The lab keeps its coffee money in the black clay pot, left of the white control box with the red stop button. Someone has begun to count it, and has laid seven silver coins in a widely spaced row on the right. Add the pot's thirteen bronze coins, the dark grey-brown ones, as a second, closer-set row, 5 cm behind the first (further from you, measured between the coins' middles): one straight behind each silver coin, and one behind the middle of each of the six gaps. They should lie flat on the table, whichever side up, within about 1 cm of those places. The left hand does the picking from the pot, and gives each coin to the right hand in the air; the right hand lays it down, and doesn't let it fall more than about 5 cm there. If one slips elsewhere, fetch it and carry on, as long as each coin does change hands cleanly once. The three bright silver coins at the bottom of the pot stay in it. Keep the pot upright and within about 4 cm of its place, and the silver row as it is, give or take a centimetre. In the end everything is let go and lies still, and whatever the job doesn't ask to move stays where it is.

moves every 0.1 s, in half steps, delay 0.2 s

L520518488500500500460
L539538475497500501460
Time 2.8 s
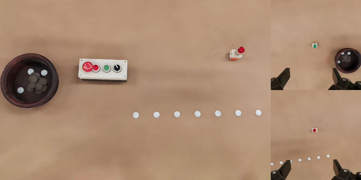C579 R606614313501600504599499490088e603557193 L347610335505600499600495495088e341562218

L558554464497500501460
L569560452497498501465
L573560445497496501480
L568556440499496502491
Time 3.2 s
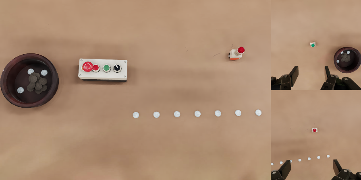C579 R606614313501600504599499490088e603557193 L353616334505600496600495494047e341561217

L565556438
L564558440499494502500
L561558441
L563558442499494502500
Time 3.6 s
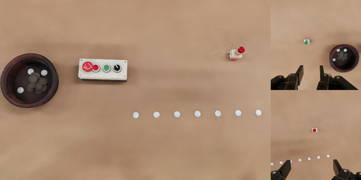C579 R606614313501600504599499490088e603557193 L362625328504600495600496494037e343560213

L562560444
L562560444497496501500
L561560446
L561560446498494499500
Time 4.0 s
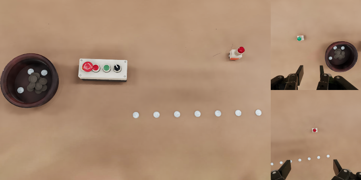C579 R606614313501600504599499490088e603557193 L371634322503600493600497495038e344559210

L562560448498494499500
L563560446498494499500
L564560447498494499500
L564560449498494499500
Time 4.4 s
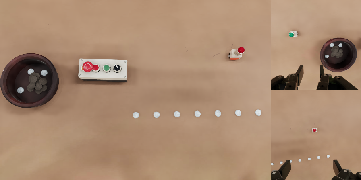C579 R606614313501600504599499490088e603557193 L380645316502600490600498495038e345558209

L563562451496494498500
L562564453496494498500
L560568456496494498500
L561572459495494497500
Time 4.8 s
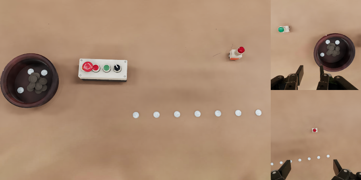C579 R606614313501600504599499490088e603557193 L388655310500599488600499496038e347558208

L562576462495494497500
L561578463495492497500
L560580465494492499500
L557582466492492498500
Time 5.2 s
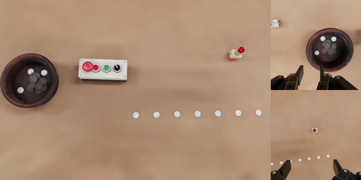C579 R606614313501600504599499490088e603557193 L397667303500599486600499496038e349559210

L556582468492494498500
L552584472492494498500
L546582476492494498500
L540574478494492499500
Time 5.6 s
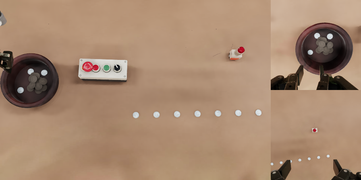C579 R606614313501600504599499490088e603557193 L403678299500598482600500497038e351561215

L531556482494492499500
L525546486496494500500
L521536488498494499500
L520530492
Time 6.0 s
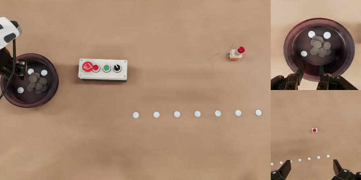C579 R606614313501600504599499490088e603557193 L407690297499598478600500498038e354564221

L517524493
L515522492
L513520493
L513520493
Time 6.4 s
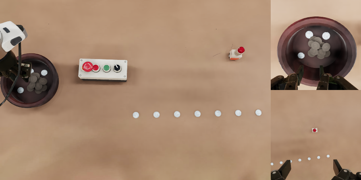C579 R606614313501600504599499490088e603557193 L408694296500598478600500499038e355565224

L511520492
L511518492
L510512494
L510508494
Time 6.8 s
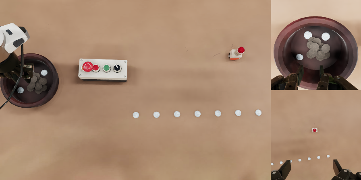C579 R606614313501600504599499490088e603557193 L409697296500598478600500499038e355566225

L509502496
L507500495
L507500495
L507500495
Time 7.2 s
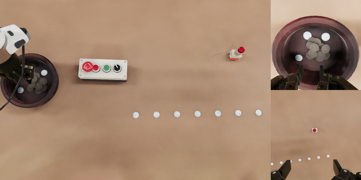C579 R606614313501600504599499490088e603557193 L409698296500597478600500499038e356567226

L507500495
L504500496
hold
hold
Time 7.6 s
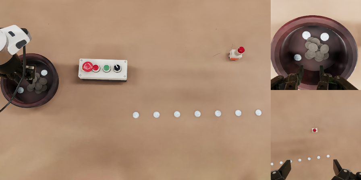C579 R606614313501600504599499490088e603557193 L410698296500598478600500500038e356567226

hold
L496498500
L496498500
L496498500
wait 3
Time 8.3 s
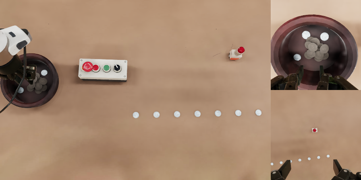C579 R606614313501600504599499490088e603557193 L410698296500598478600500501038e356567225

hold
L501496498
L496502504503488495500
L491508513506474492500
L487516518512462490500
L482520518512456490500
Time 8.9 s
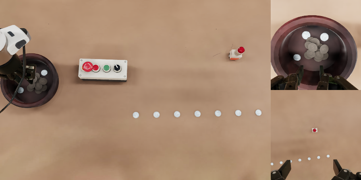C579 R606614313501600504599499490088e603557193 L410698296503598480600498505038e356566225

L483522512512454490500
L487520509512454490500
L490520506513454491500
L495522506514454489500
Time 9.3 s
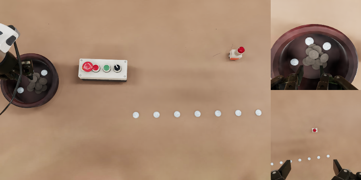C579 R606614313501600504599499490088e603557193 L408702300513598488596491528038e354565223

L496522503513454488500
L499524502513454488500
L503530499509464491500
L508532497505474494500
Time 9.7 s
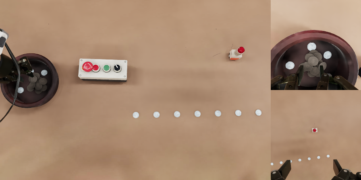C579 R606614313501600504599499490088e603557193 L407705301521598500585482549038e354565222

L515532496502482496500
L523530498502488496500
L524528501499492497500
L527528500
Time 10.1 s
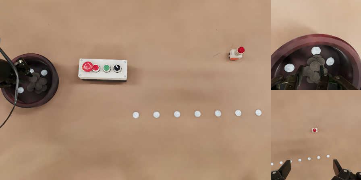C579 R606614313501600504599499490088e603557193 L406708301522597507578478558038e354565223

L525528499
L526526502
L526524502
L526522502
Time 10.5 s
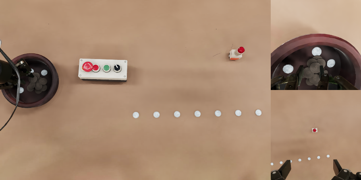C579 R606614313501600504599499490088e603557193 L406710301522597507577478559038e355565224

L526520502
L527518505
L527518505
L527516505
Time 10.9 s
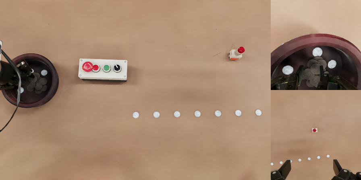C579 R606614313501600504599499490088e603557193 L406712301522597507577478560038e355566225

L527516505
L527516505
L527516505
L526516506
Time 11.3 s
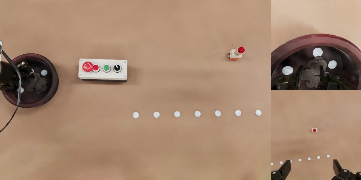C579 R606614313501600504599499490088e603557193 L406712301522597507577478560038e355566225

L519514507
L510510507
L504504506
hold
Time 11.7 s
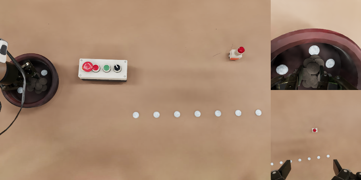C579 R606614313501600504599499490088e603557193 L409715301523597506577478560038e356568227

hold
hold
hold
hold
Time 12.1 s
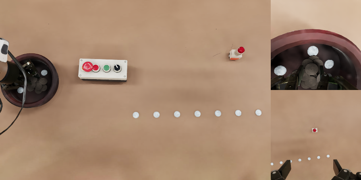C579 R606614313501600504599499490088e603557193 L410715302523597507577478560038e356568228

hold
L498500499500500500462
L498500499500500500462
L498500499500500500462
L498500499500500500473
L498500499500500500473
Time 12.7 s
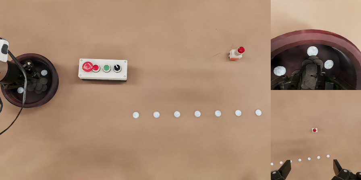C579 R606614313501600504599499490088e603557193 L410715302523597507577478560027e356568228

L498500499500500500473
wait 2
R496502500509490509470 L496496498
R491504500518480518470 L496490498
R482508495527472527472 L493468496501506503490
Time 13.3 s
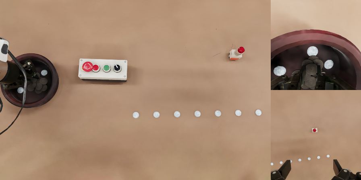C579 R606614314501600504600500490087e603557192 L410715302523597507577478560027e356568228

R477510484530468529487 L489444495500512504490
R466514470534468530500 L491426491500524509490
R453516461534466530500 L490414488500534513490
R439522456536466531500 L492412489503542517490
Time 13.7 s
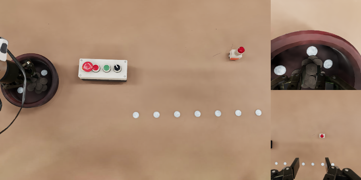C579 R604616316488598513599512504058e604557189 L410713302523597506578478559027e356567227

R430528456536466531500 L494416490504544520490
R421534456536466531500 L504412491506536501490
R415536455534468530500 L513406491511528483490
R413538454534468530500 L522406487512522468490
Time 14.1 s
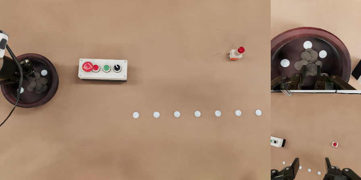C579 R596620314469592524594525524058e605556179 L411702301519598503587481546027e354563220

R411536455532470530500 L527408478512520463490
R432524461527478522500 L515430474509516473490
R432522461525478522500 L521436468509514473490
R427520463527478522500 L532438467510512471490
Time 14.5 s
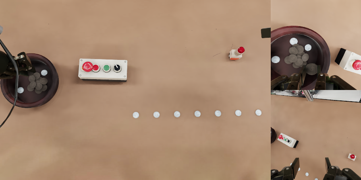C579 R583627310452582530584533543058e606557172 L417689302535593506586465537027e352560213

R431516468525480522500 L531446469509512473490
R428522466525480522500 L539446468509512473490
R424522464525478522500 L544444466508514470490
R428520466525480522500 L546448467510514471490
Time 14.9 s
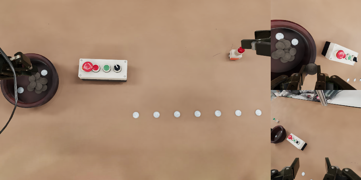C579 R573632306440574532575536556058e609558169 L423682301549587509581451532027e350559208

R426520465525480522500 L553448466511514470490
R423522466526480524500 L560450465511512470490
R427520468525480522500 L561452463510512471490
R424522469525480522500 L567454464511512470490
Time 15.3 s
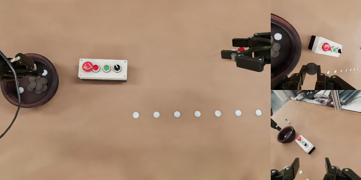C579 R560638302428562532562537569058e611558170 L432675298565576510572436527027e350558205

R422526472523480521500 L571452466512512468490
R426526478521482520500 L569454470512512468490
R422532481521480520500 L573454474512512468490
R417534483523478521500 L579456477513512466490
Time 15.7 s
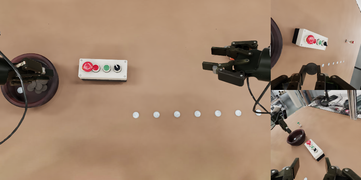C579 R550641298419551530551535578058e613558171 L441671294575566510563425522027e351558204

R420532485521478522500 L577460480512512468490
R420534486521478522500 L583468481512512468490
R418534486521476522500 L589474484513512466490
R425528489521478520500 L582480488511510470490
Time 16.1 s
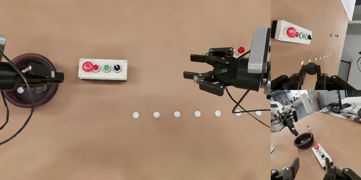C579 R536647293411538524537530588058e611557179 L453665290586550509548414516027e352558205

R421528492522478522500 L586482489512510468490
R415524495524478523500 L590482489513510466490
R423520502521480522500 L582484492512510468490
R419522504523478521500 L586486494513510466490
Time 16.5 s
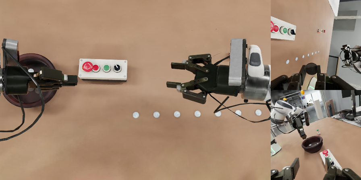C579 R526651289406528517525525594058e607557187 L463662288593536508535407512027e354559209

R413522503524476523500 L590486494512510463490
R427516508521480520500 L577488498511508470490
R421520505523478521500 L581492498513510466490
R413520503526476524500 L588490499514510462490
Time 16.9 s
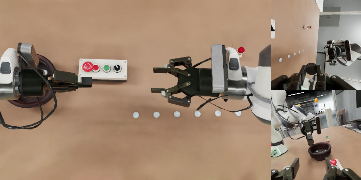C579 R514655286401514507509516598058e599559200 L476659286598517505517402506027e357563217

R430512505520482519500 L569492501511508470490
R425514507517484515500 L547500504509504482490
R427508508513488513500 L525502504506502492490
R426500505513490513500 L513496500507502495490
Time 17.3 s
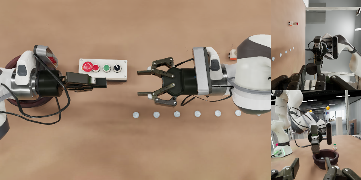C579 R504658285400505497497506600058e591563210 L486658286600502502502400503027e361568225

R437498504510492512500 L509490496506502496490
R445498506507496508500 L507492495505502498490
R453496508506498505500 L505496494
R460492509504500504500 L504498497
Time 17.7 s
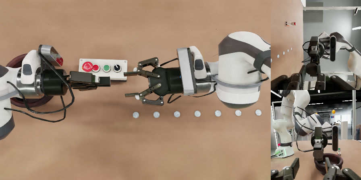C579 R496659284400501492492502600058e587565215 L487658286600500501500400501027e362569228

R465492507
R473494509
R475498510 L496502503
R473500509
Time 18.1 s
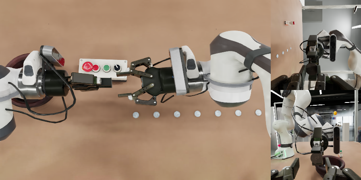C579 R492658284400500491491501600058e585566216 L488657286600500500500400500027e362569228

R470500510
R467500508
R472502511
R479502512
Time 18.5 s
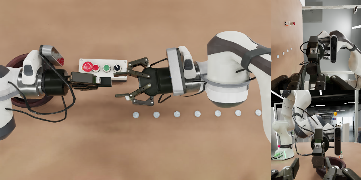C579 R490658283400499491491501600058e584567216 L487658286600500501500400500027e362569228

R485502512
R487500512
R487500512
R489500508
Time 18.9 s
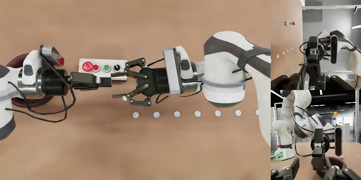C579 R488658284400499491491501600058e583567217 L488658286600500501500400500027e362569228

R491502504
R495502502
hold
hold
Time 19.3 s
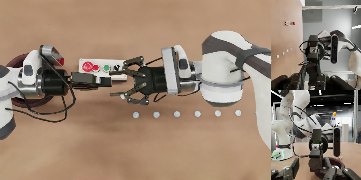C579 R486658285400499492492500600058e583567217 L488658286600500501500400500027e362569228

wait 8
R504498502
R504500504
R505500507
R506502510
R506502510
R506502510
R507502508
R505504507
R506504505
R504502502
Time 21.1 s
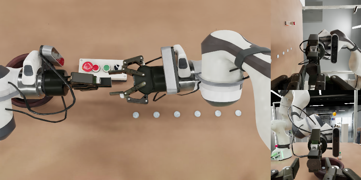C579 R486658286400500492492499600058e583567217 L487658286600500501500400500027e362569228

R502500501
hold
R500498496
R500498496
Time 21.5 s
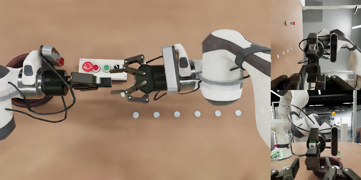C579 R487659286400500493493500600058e583568218 L487658286600500501500400500027e362569228

R500498496
R500498496
R502498496
R502500496
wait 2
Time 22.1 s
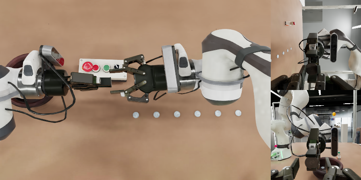C579 R487658286400499492492500600058e583568218 L487658286600500501500400500027e362569227

R502502496498500499460
R501500498498500499460
R501500498500500500460
R499500497500500500460
R501500498500500500472
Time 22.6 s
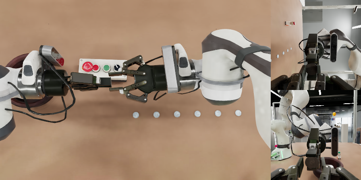C579 R487658286400499492492500600034e583568218 L487658286600500501500400500027e362569227

R501500498500500500472
R501500498500500500472
hold
L500500500500500500514
L500500500500500500511
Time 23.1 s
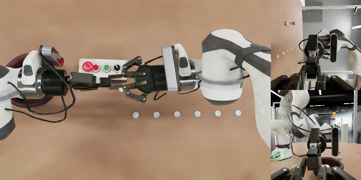C579 R487658286400499492492500600028e583568218 L487658286600500501500400500027e362569227

R527504500500500491490 L469502500499500506511
R553506502500500482490 L439502501499502515507
R561504504499502479490 L429504503497502519500
R564500505502506470490 L412506501497504532500
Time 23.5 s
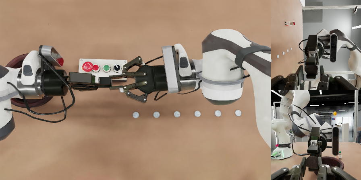C579 R488659286400501491491500600028e583568218 L486658286600501501501400500038e362569227

R562498497503506459490 L403510501496506543500
R544490488504506466490 L425510498496506538500
R539488484505506464490 L421510501497506541500
R538498481505506460490 L415518500497508546500
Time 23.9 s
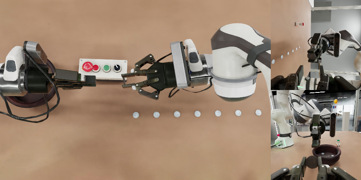C579 R498664288402519491491501600028e587565214 L474658287599515500515401503038e357564219

R528504480502504465490 L430522501496506538500
R522508479503504463490 L422522508498506539500
R520514479503504459490 L415526509498506544500
R514512480504504466490 L430524510499506538500
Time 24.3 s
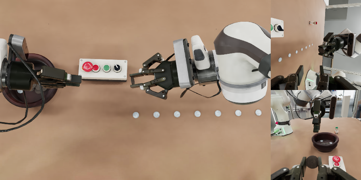C579 R503665288406535492492502600028e591562208 L465659287595531497531405504038e354561212

R511514479505504464490 L423524515497504541500
R512520477505504460490 L416528516497504546500
R511516479504504466490 L430526514499504538500
R506520479505504464490 L426526519500504540500
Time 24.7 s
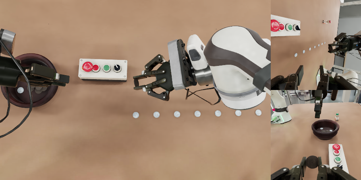C579 R507670287417555493493502600028e592560203 L453663288586550492551414506038e351559208

R507528477505504460490 L419532520498506544500
R505520480505504469490 L432528520499504538500
R499526479505504464490 L429530525500504540500
R500534478505504460490 L425534529500504545500
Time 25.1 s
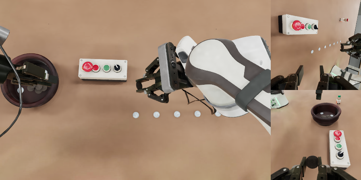C579 R508676286429570494494503600028e591560201 L442667288575565489566425507038e350558205

R498526481505504469490 L442528527502504537500
R491536482505504467490 L441528533501504538500
R493550483506504461490 L436534535501506543500
R493568487506504452490 L429544538499506551500
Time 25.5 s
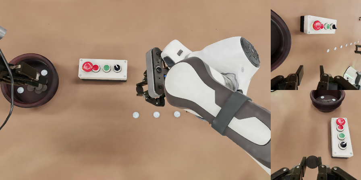C579 R509681284443582495495503600028e589560201 L433671289562577486579439506038e349558205

R486580488505504449490 L427550542498506553500
R479590489505504449490 L435560541495508554500
R475594496505504449490 L441568542494508553500
R471598504507504450490 L450576542491510554500
